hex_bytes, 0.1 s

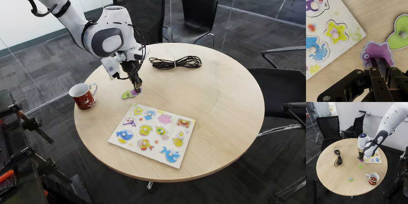R -123 521 580, 4 100 -4, -46 5 88, 12. Camera 589, -7 73 68, 100 9 0

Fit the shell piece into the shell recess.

7226D683180F817A04FE9
